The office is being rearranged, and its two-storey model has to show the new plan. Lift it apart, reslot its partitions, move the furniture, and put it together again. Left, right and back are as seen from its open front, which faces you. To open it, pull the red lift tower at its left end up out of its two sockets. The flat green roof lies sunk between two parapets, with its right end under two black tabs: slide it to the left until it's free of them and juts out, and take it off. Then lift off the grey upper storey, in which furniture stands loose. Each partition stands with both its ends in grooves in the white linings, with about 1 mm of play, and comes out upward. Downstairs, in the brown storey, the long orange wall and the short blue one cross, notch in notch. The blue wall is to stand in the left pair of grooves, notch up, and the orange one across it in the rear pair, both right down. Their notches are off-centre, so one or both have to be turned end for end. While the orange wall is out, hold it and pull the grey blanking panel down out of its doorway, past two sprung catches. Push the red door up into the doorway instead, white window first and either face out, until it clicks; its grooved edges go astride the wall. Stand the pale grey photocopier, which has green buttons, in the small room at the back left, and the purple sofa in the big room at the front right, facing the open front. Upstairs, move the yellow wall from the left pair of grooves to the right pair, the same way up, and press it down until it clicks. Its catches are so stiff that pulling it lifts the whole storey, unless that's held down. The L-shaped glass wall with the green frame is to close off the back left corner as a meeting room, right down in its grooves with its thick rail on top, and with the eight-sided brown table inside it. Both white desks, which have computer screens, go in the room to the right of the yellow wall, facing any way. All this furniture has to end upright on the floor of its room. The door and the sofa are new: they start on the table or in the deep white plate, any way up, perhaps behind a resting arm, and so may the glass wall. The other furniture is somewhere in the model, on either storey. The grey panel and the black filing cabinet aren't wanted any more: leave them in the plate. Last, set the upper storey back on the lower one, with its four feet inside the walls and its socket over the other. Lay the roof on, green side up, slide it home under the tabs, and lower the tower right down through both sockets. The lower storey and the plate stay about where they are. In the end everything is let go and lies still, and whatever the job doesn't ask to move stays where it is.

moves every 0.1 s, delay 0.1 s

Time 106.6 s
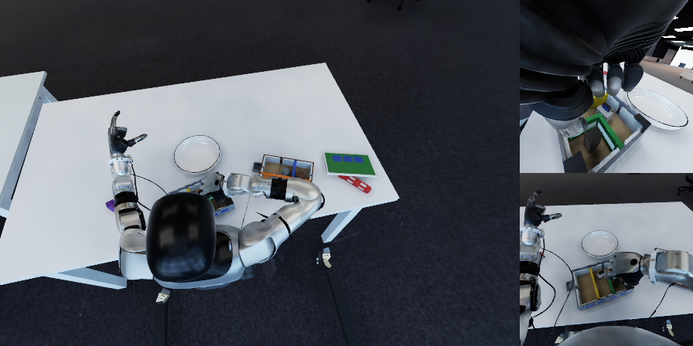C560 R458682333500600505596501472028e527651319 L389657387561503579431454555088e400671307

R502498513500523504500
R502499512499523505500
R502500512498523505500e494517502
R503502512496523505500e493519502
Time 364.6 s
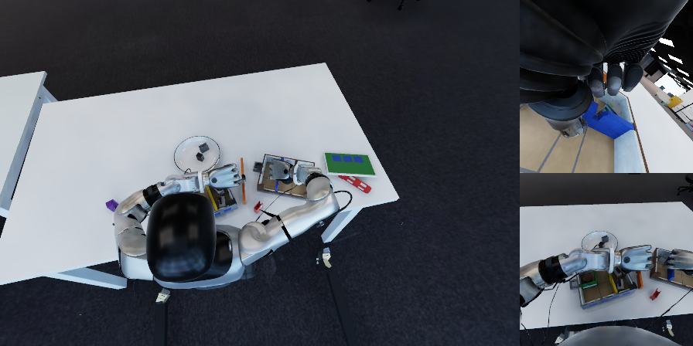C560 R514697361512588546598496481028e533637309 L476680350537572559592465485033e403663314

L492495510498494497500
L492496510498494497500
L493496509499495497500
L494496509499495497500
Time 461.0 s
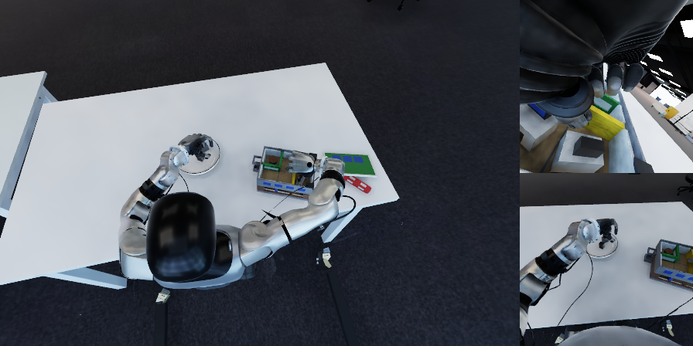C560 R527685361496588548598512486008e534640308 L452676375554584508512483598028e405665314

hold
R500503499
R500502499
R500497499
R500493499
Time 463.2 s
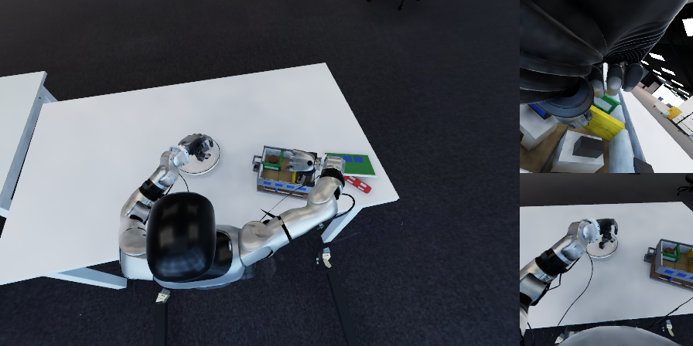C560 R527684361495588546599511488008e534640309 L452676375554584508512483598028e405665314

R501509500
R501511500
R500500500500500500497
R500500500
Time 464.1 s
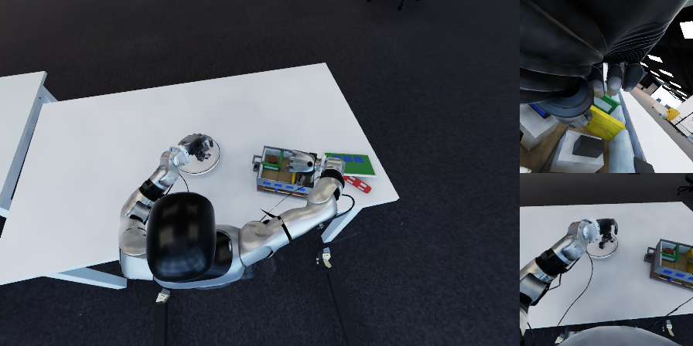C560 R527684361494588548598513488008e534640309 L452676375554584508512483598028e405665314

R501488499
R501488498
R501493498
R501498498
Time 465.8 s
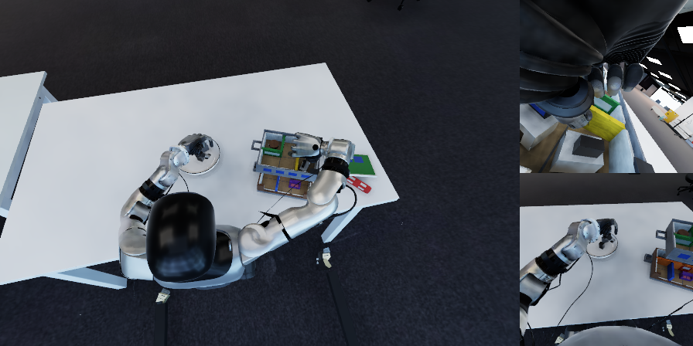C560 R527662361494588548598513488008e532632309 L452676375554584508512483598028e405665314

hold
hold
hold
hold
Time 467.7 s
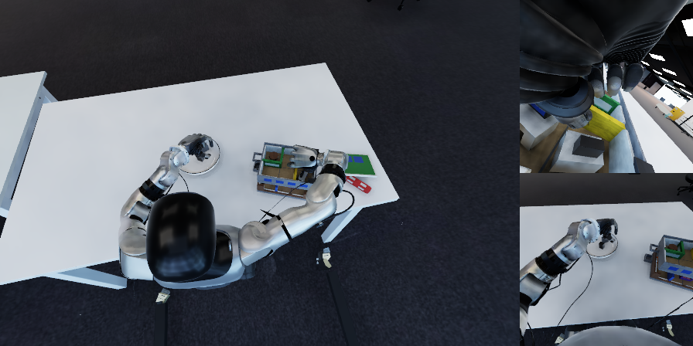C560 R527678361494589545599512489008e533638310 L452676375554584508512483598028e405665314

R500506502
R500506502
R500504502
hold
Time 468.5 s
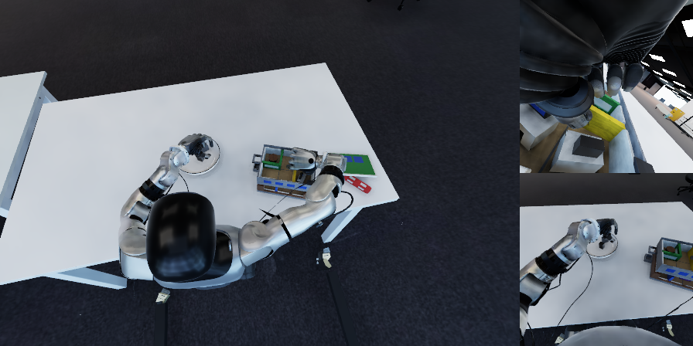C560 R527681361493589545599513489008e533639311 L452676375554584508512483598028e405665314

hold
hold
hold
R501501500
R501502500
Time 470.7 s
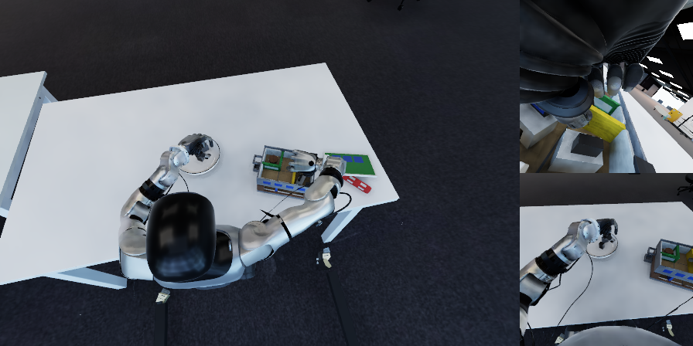C560 R527685361490589545598516489008e532642312 L452676375554584508512483598029e405665314

R501505500498499499497
R501505500
R501505500
R501505499
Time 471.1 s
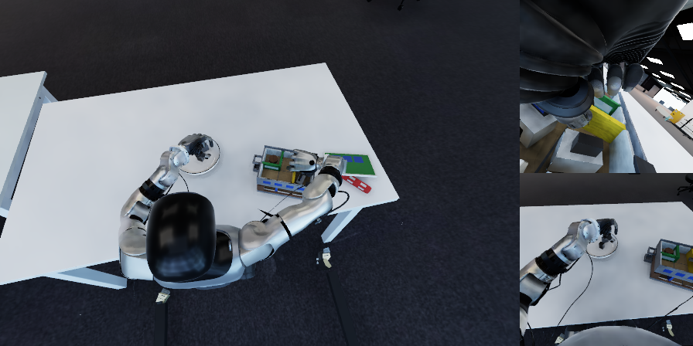C560 R527684361489589544598517490008e531642313 L452676375554584508512483598029e405665314

R501505499
R501505499
R501505499
R501505499
R501505500
R501505499
R501505499498500498522
R501505499498500498522
R501505499498500498514
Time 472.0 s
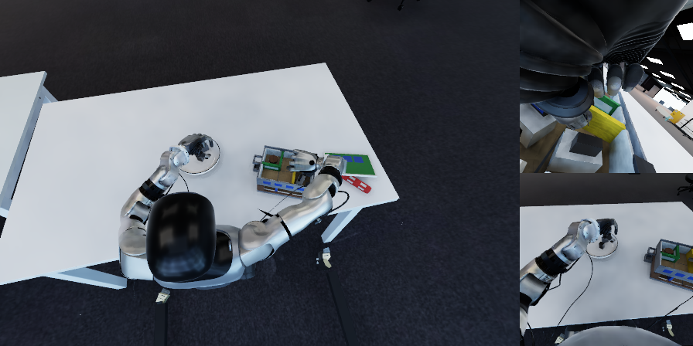C560 R527685362489589544598517491014e531642313 L452676375554584508512483598029e405665314

R502503498
R502503498
R501503499
R501502499
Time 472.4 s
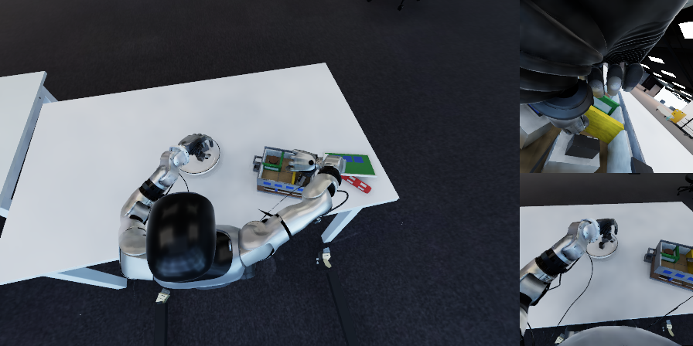C560 R527685362490589544598516490022e531643314 L452676375554584508512483598029e405665314

hold
hold
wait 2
R500487500
R500474500
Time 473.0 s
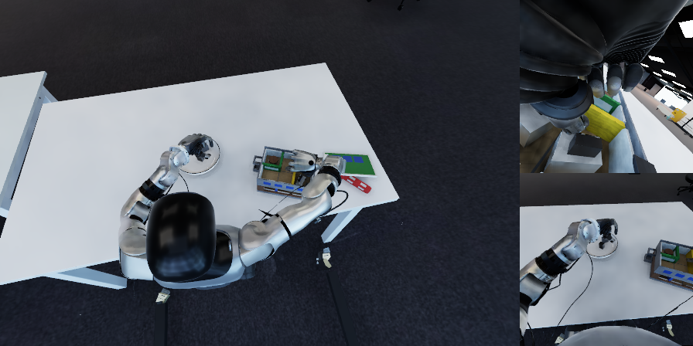C560 R527685362490589544598516490022e531642313 L452676375554584508512483598029e405665314

R502467499500502501500
R503469497500504503500
R507477497501510506509
R511483497502515508509
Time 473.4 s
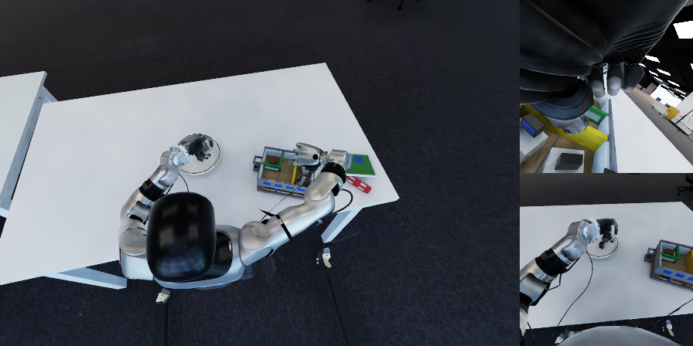C560 R530674361492589545597517483025e533638310 L452676375554584508512483598029e405665314

R512491498502518510506
R510492500504519512500
R509495501504519512500
R510494501505519512500
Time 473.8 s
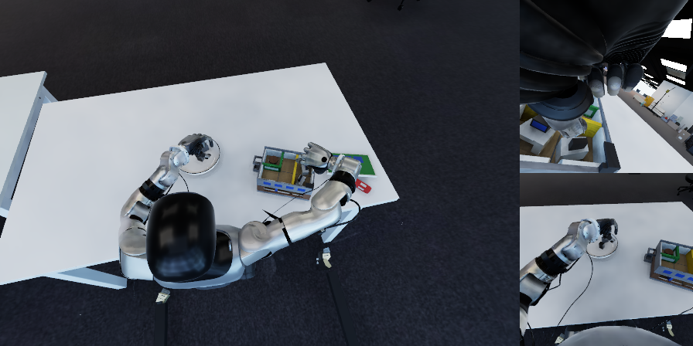C560 R537673359495588548588527460029e536637304 L452676375554584508512483598029e405665314

R509495502505518512500
R510495502506519511500
R511496502506519511500
R512497502506520511500
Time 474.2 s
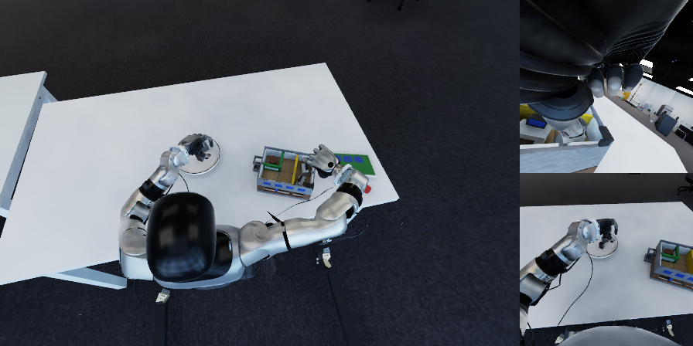C560 R542672358497585552572538442029e538637297 L452676375554584508512483598029e405665314

R512500502505520512500
R513501501505520512500
R513503500504520511500
R515503500504521511500
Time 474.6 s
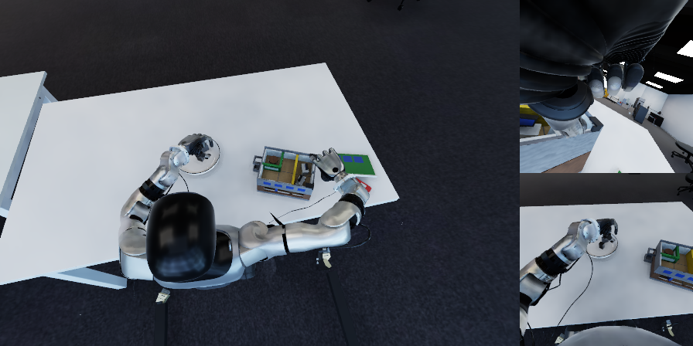C560 R546674357500583556552548429029e538637292 L452676375554584508512483598029e405665314

R516504500504521511500
R516505500504522511500
R517507499504522511500
R517508498504522511500
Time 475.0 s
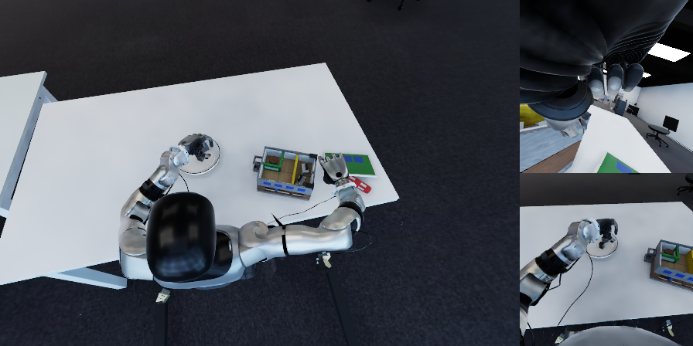C560 R551676357505581559527556421029e539636289 L452676375554584508512483598029e405665314

R517509498503521510500
R514508498502518509500
R512507498502515507500
R510507498501512506500
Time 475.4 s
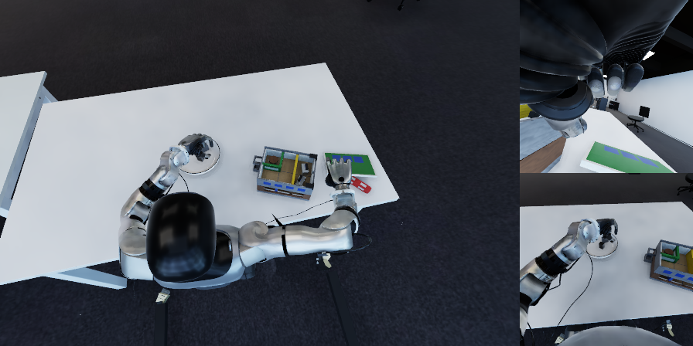C560 R556678356509580559504559420029e539637289 L452676375554584508512483598029e405665314

R508506498501510505500
R507506499501509505500
R506506499501509504500
R507506499501509504500
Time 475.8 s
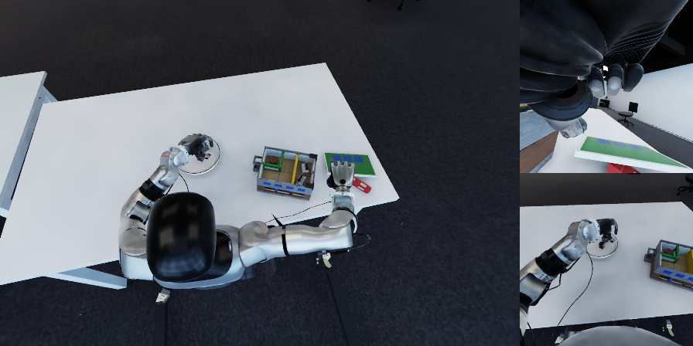C560 R559680356511580559493560420029e539637290 L452676375554584508512483598029e405665314

R505505498501507503500
R503503499501504502500
hold
hold
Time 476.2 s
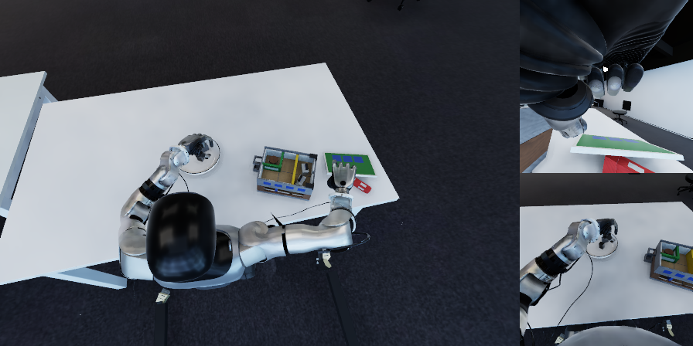C560 R560681355513579560487561422029e539637290 L452676375554584508512483598029e405665314

hold
hold
hold
hold
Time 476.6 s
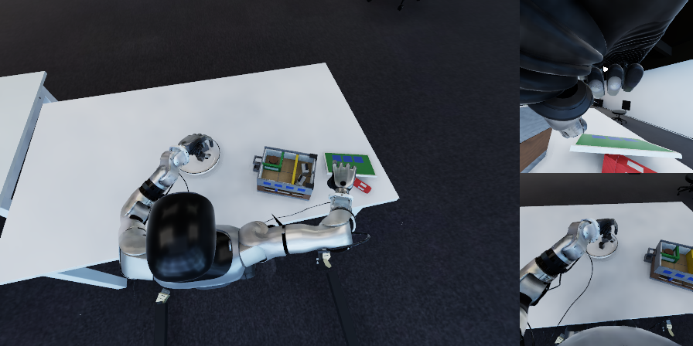C560 R560682355513579559487561422029e539638291 L452676375554584508512483598029e405665314

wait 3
R499512499502500501500
R499525498504500502500
R501535495504501502500
R506531494505503500500
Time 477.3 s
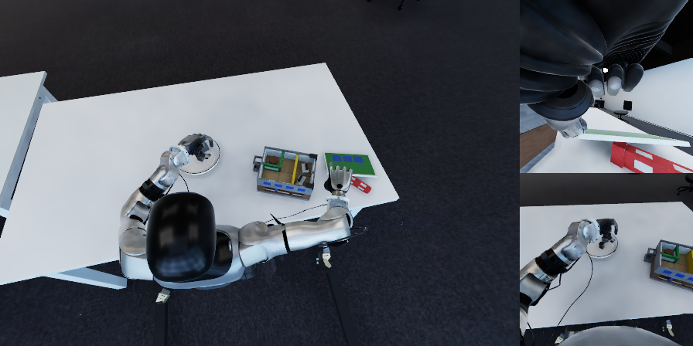C560 R558688355510578561486562423029e539640295 L452676375554584508512483598029e405665314

R507518495504503500500
R507506497503502499500
R507498497
R504500497
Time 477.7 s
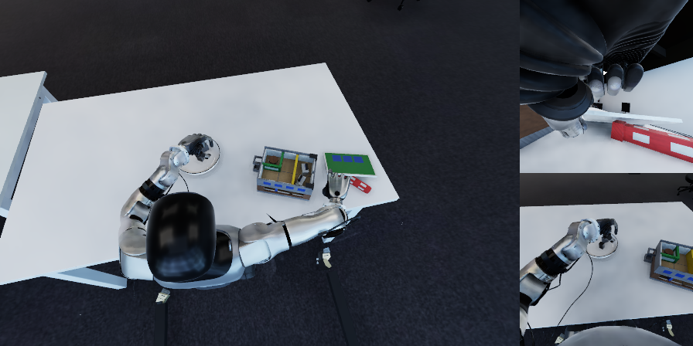C560 R559694355511576565484565426029e538646300 L452676375554584508512483598029e405665314

R503500497
R505503505
R505505511
R505504512
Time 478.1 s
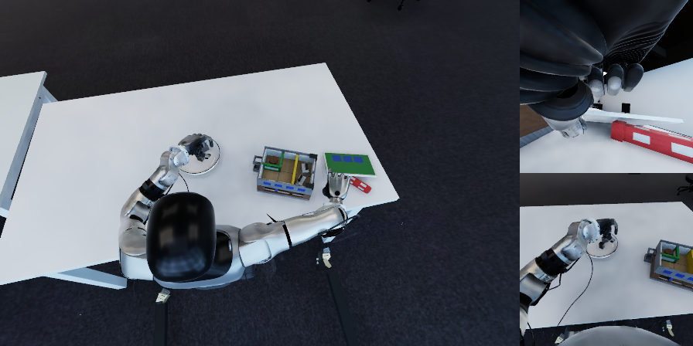C560 R559695356511576564484565426029e538647301 L452676375554584508512483598029e405665314

R506501511
R505501510
R504501510
R505499507
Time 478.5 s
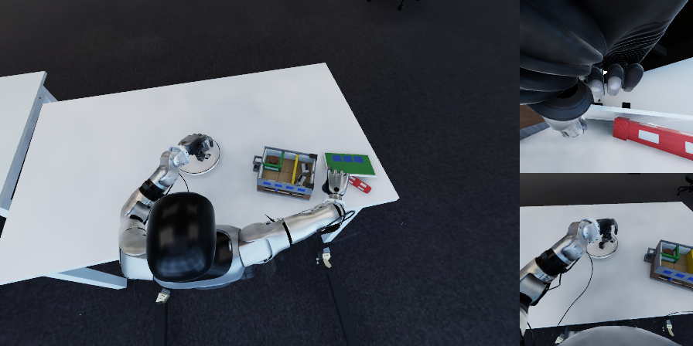C560 R560697360511576564485565426030e537650304 L452676375554584508512483598029e405665314

R504500506
R504500506
R504501508
R504500508
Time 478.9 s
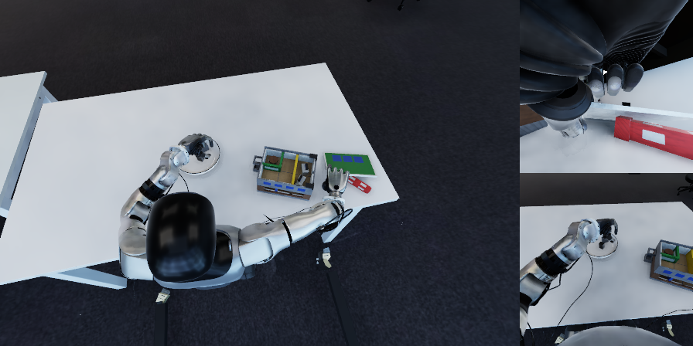C560 R560698362511576564484565425030e536652305 L452676375554584508512483598029e405665314

R504499506500501499479
R504497502500501499479
R503498500500501499490
hold
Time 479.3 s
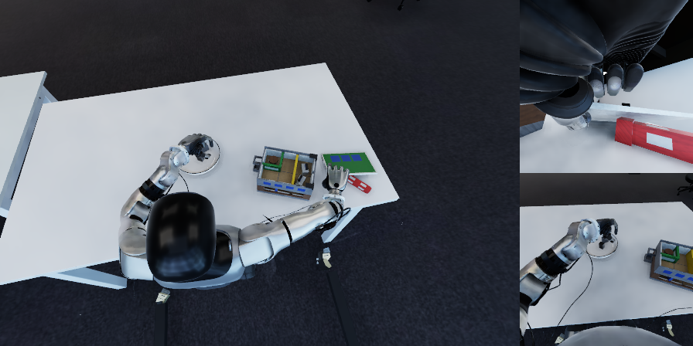C560 R561698364511575565484566426013e535653306 L452676375554584508512483598029e405665314

hold
hold
hold
hold
hold
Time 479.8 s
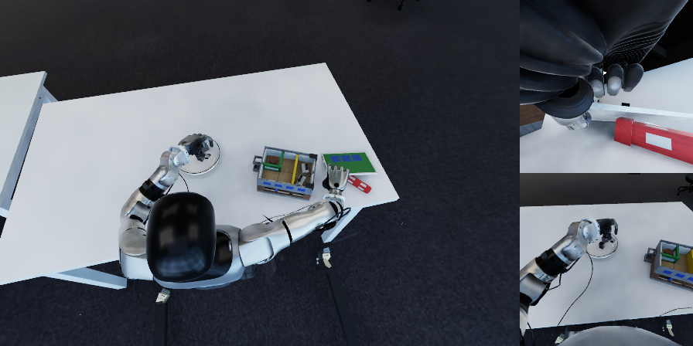C560 R561698364512575565484566426013e535653306 L452676375554584508512483598029e405665314

hold
hold
R500497501
R500493503
R500491504
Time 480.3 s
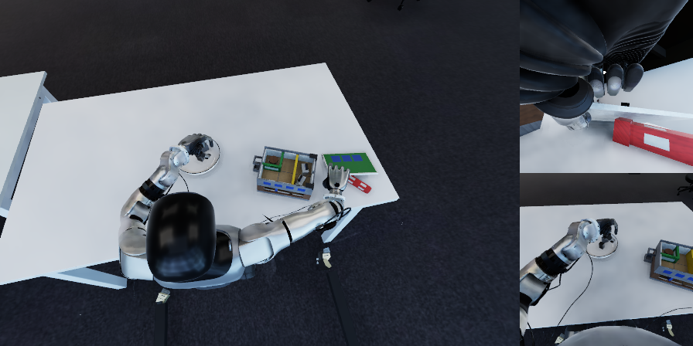C560 R561697364512576564483565426013e535653306 L452676375554584508512483598029e405665314

R499489505
R498489506
R498489506
R498490506
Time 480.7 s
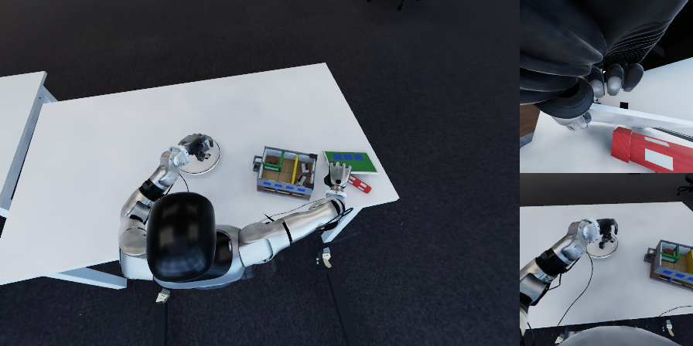C560 R562694365513576563483565426013e536650306 L452676375554584508512483598029e405665314

R498490507
R498489508501498500490
R499488509501498500490
R499490507
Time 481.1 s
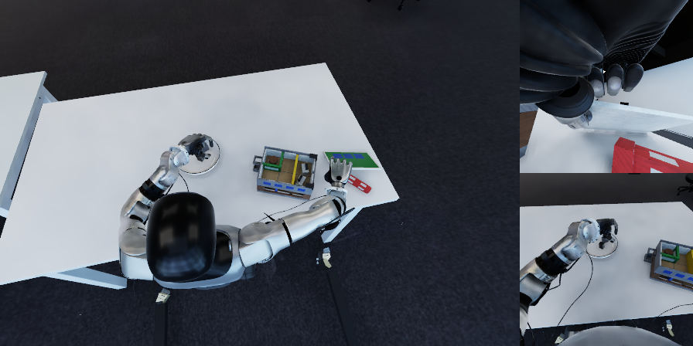C560 R562691367513577563483564425009e536648305 L452676375554584508512483598029e405665314

R498491506
R498492506503499500500
R498493506503499500496
R498494505
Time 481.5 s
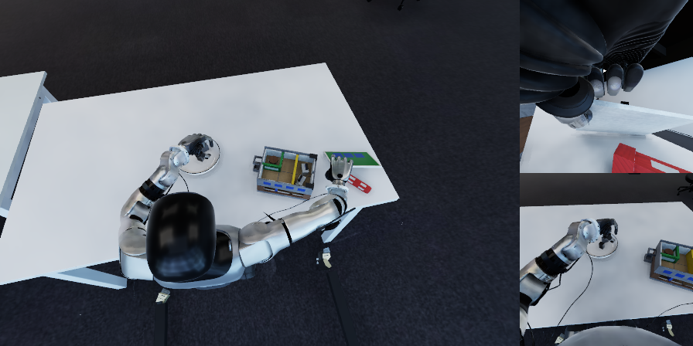C560 R562690368512577562483564425008e536647305 L452676375554584508512483598029e405665314

R497495505
R497495504503499500497
R497495504503499500497
R497495504503499500497
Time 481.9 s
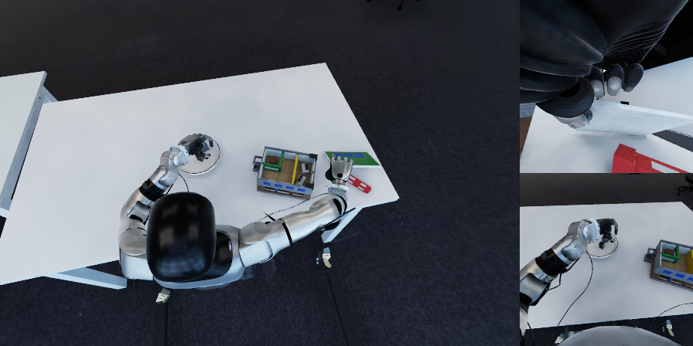C560 R562690368512577563483564425008e536648305 L452676375554584508512483598029e405665314

R498496504
R498497503
R499498501
hold
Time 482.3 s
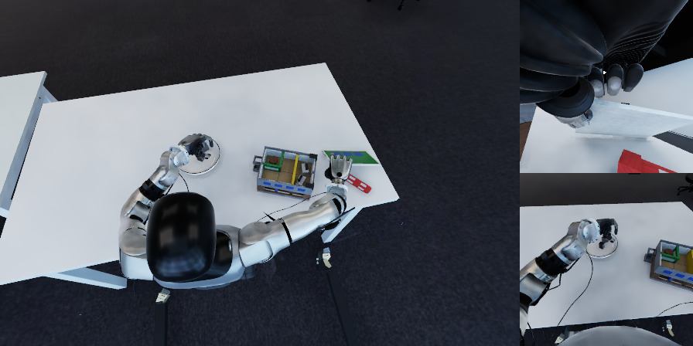C560 R562689369512576564483565426008e536648306 L452676375554584508512483598029e405665314

hold
hold
R500493500
R501485499
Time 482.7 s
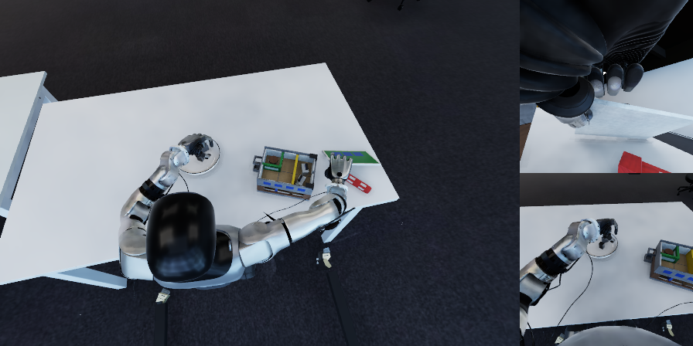C560 R562688369512575565483566427008e536647305 L452676375554584508512483598029e405665314

R504487496502507498497
R505496492503513496497
R505505491504515495497
R506505492504515495498
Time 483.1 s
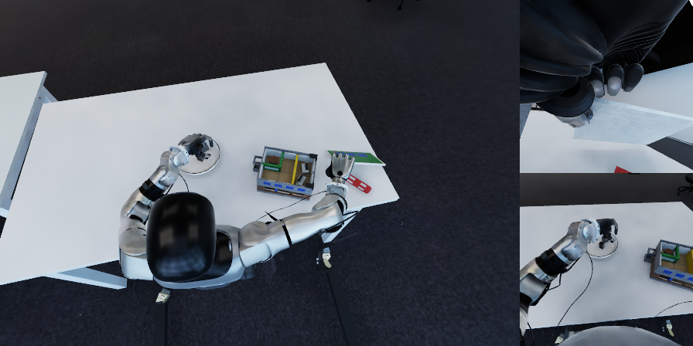C560 R563684368520573565480568430007e537644303 L452676375554584508512483598029e405665314

R506505493504513496498
R506505493504512497498
R505506493504511497498
R505506494504511497498
